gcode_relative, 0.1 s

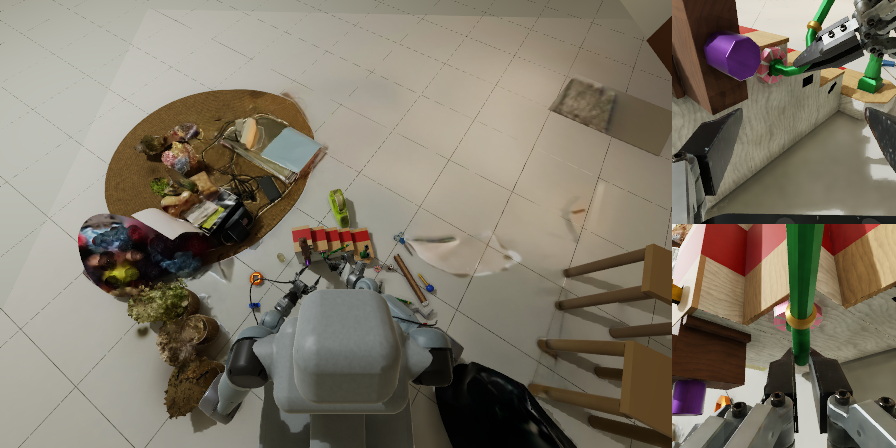R 417 56 156, 60 61 -52, 14 -71 -69, 10. L 352 111 155, 80 -57 -17, -58 -82 0, 79. Camera 27 25 1453, 41 -1 -91, 0 -100 2

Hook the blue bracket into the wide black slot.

T1 G91 G1 X-0.1 Y0.8 Z0.4 A-3.7 B-0.7 C0.0 S0.0
T2 G91 G1 X0.0 Y0.0 Z0.0 A0.0 B0.0 C0.0 S79.6
